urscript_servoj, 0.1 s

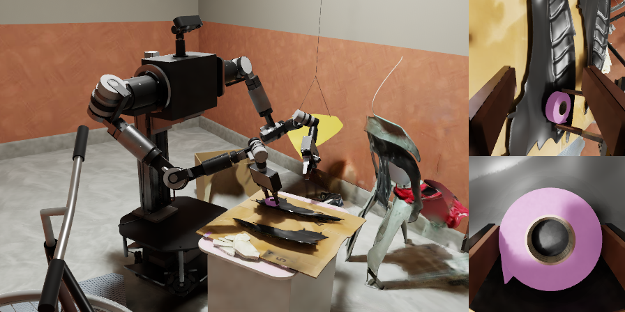R joints 143 -101 -128 -62 35 91 -26, 485 10 60, 12 33 -94, 94 -35 0, 57. L joints -112 -78 126 -102 -52 65 -46, 568 167 142, 25 -77 -59, -2 -62 79, 40. Camera 1332 -1541 902, -53 78 -34, 83 56 0
servoj([2.4934, -1.7605, -2.2413, -1.0791, 0.6087, 1.5954, -0.4602]) # right
rq_move(58) # right
servoj([-1.9615, -1.3531, 2.2036, -1.7745, -0.9047, 1.1385, -0.8032]) # left
rq_move(119) # left

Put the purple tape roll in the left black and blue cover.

servoj([2.4878, -1.7599, -2.2451, -1.0723, 0.6081, 1.5863, -0.4635]) # right
rq_move(97) # right
rq_move(117) # left
